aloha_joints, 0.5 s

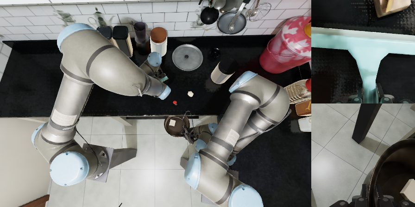R joints 66 0 134 -201 -66 -163, 240 -151 -134, -16 53 -83, 74 62 26, 12. L joints 57 -36 103 -162 -77 104, 621 143 50, 16 15 -98, -70 72 -1, 20. Camera 137 -3 1021, 27 8 -96, 17 -98 -3
[0.998, -0.631, 1.802, -2.821, -1.336, 1.809, 0.22, 1.152, -0.003, 2.331, -3.514, -1.157, -2.846, 0.14]

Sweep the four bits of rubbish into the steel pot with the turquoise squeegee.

[0.997, -0.595, 1.792, -2.847, -1.336, 1.808, 0.00, 1.152, -0.003, 2.331, -3.514, -1.157, -2.846, 0.00]
